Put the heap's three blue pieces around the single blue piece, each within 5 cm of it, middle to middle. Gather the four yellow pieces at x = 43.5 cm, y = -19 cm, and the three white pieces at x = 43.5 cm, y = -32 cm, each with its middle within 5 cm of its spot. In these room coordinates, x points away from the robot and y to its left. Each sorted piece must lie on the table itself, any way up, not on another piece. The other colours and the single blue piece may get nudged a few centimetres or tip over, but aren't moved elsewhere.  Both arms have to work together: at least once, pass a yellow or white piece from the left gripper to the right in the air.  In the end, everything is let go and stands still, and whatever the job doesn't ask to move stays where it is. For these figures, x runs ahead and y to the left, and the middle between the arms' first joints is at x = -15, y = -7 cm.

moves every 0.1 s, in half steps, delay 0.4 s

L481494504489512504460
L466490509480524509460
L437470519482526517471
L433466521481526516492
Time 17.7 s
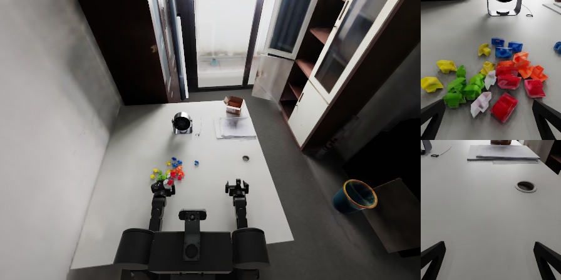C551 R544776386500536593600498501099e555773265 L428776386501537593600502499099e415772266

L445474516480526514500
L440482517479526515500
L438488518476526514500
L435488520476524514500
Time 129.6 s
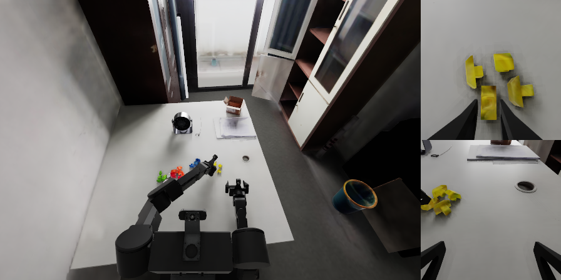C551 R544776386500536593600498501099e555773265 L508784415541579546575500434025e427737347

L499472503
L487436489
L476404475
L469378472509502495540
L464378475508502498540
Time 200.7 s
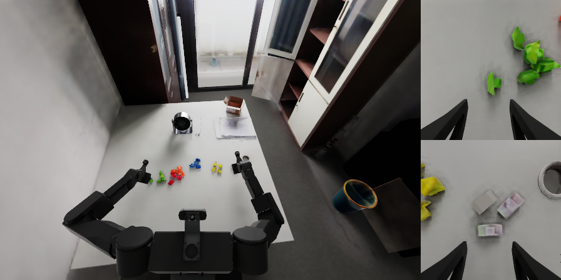C551 R549775409489590543597500526050e588744318 L397774390508594535597501475047e355707310

L503536501
L503522498
L504520500
L505520501
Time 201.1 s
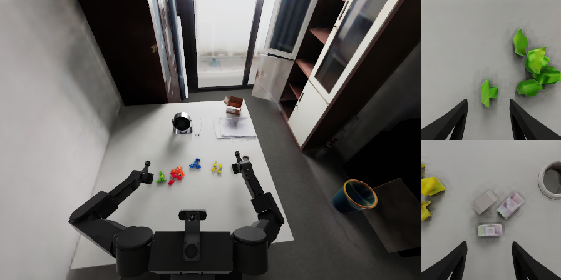C551 R549775409489590543597500526050e588744318 L399780392506593535598501480047e357711312

L507524500
L507524500
L506518499
L505516497
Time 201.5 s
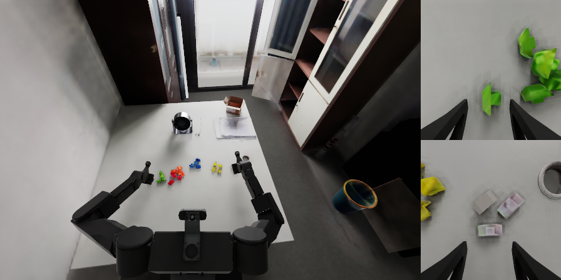C551 R549775409489590543597500526050e588744318 L398783393506594535598501481047e358712313

L505516497
L507516496
L506512494
L508510493
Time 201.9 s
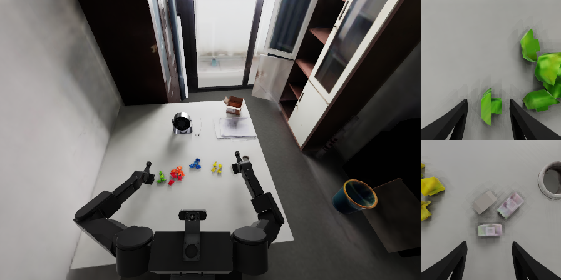C551 R549775409489590543597500526050e588744318 L398785394506594535598501481047e360713314

L506508494
L506508494
L506508494
L507506496
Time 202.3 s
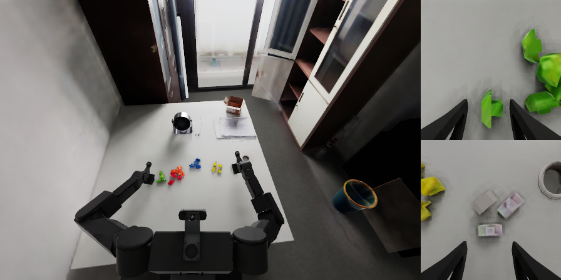C551 R549775409489590543597500526050e588744318 L398787394506594535598501481047e360714314

L506504499
hold
hold
hold
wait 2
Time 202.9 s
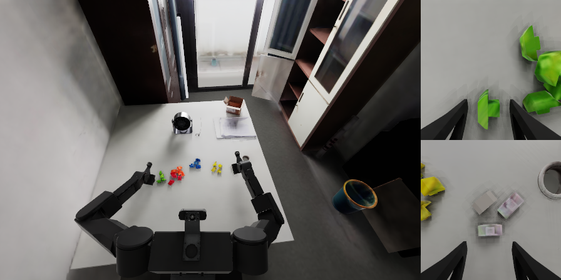C551 R549775409489590543597500526050e588744318 L399787393506594534598501481047e360714314

L498500501500502500468
L500500500500502500468
L496498500500498500481
L498498501500500500495
L500498500500500500495
L498498501500500500495
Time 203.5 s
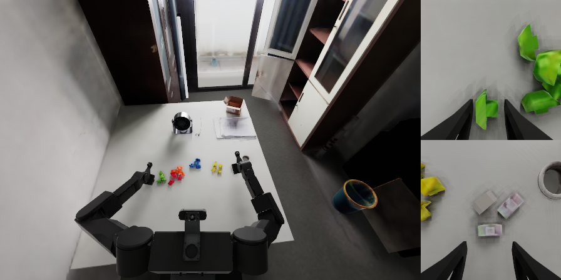C551 R549775409489590543597500526050e588744318 L400788393507594534598500480028e360714315

L501490509500500500505
L501482518
L513484530
L522484538
L526488536
L515492521
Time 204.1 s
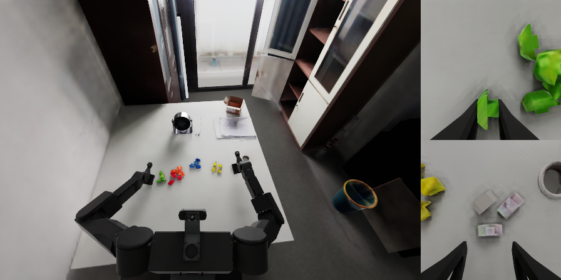C551 R549775409489590543597500526050e588744318 L399788393506594533598501480021e360715315

L509494516
L510494513
L517494513
L520494514
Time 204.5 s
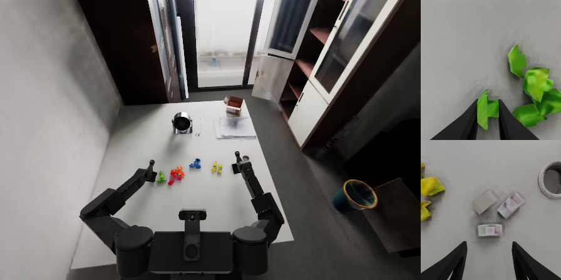C551 R549775409489590543597500526050e588744318 L403787398507594533598500479021e363716318

L513492513
L510496513
L507500512
L506498510
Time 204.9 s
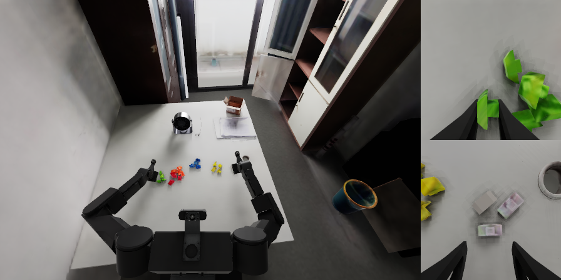C551 R549775409489590543597500526050e588744318 L405787399507594533598500480021e364717320

L504498507
L503500505
L503498505
L503498505
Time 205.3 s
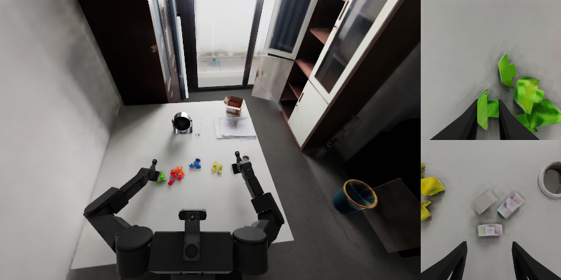C551 R549775409489590543597500526050e588744318 L406788399507594533598500480021e365717321

hold
hold
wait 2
L500500500500500500514
L500500500500500500512
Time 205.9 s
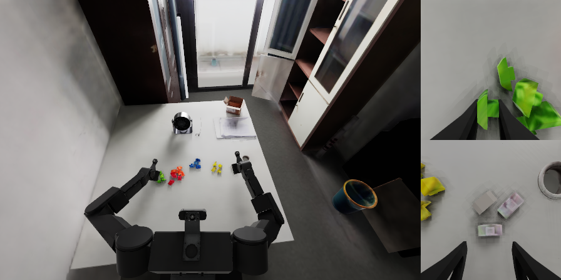C551 R549775409489590543597500526050e588744318 L407788400507594533598500480021e366717321

L499484505500500500508
L495470507
L495434499
L492410482
L493388476505502497500
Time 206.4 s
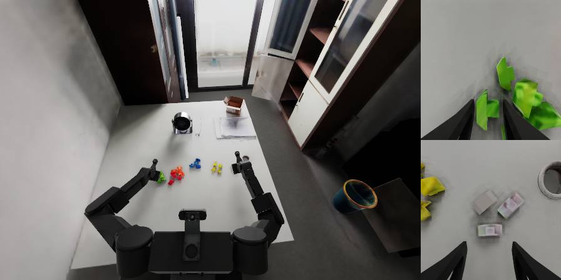C551 R549775409489590543597500526050e588744318 L407788400506594533598500480032e365717321

L491380477505502497500
L500420488505502497500
L506462494504502495500e489494485
L503494494e497506490
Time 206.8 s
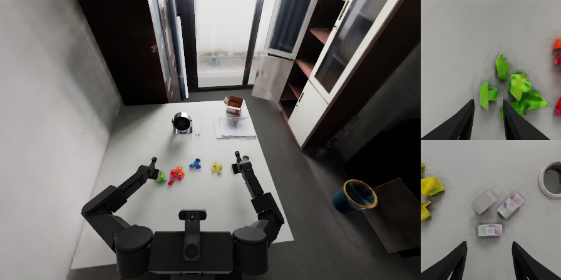C551 R549775409489590543597500526050e588744318 L406778398505595531598501480032e363713321

L502498492
L501502490
L502500492
L501500495
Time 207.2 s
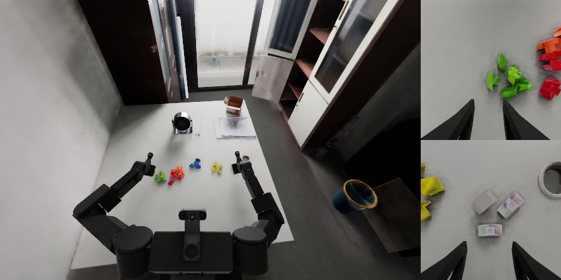C551 R549775409489590543597500526050e588744318 L405765397506594534598501481032e359708318

hold
hold
hold
hold
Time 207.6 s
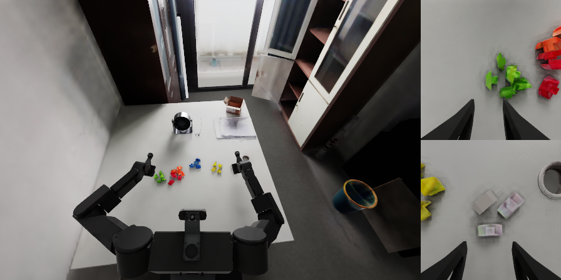C551 R549775409489590543597500526050e588744318 L405765397506594534598501480032e359708317

hold
hold
hold
hold
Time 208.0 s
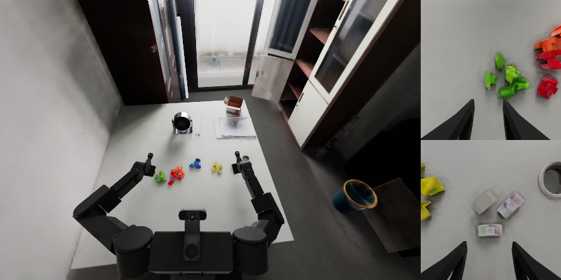C551 R549775409489590543597500526050e588744318 L406765397507594534598500480032e359709317

hold
hold
hold
hold
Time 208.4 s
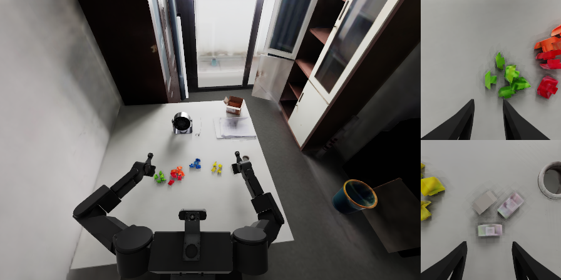C551 R549775409489590543597500526050e588744318 L406765396507594534598500480032e359709317

hold
hold
hold
hold
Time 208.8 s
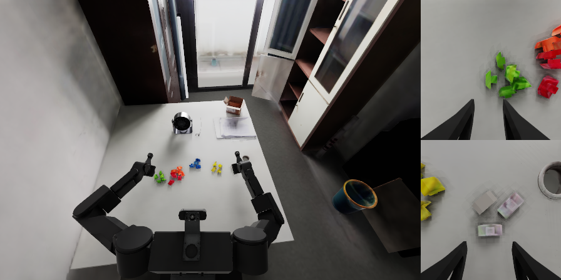C551 R549775409489590543597500526050e588744318 L405765396507594534598500480032e359708317

done
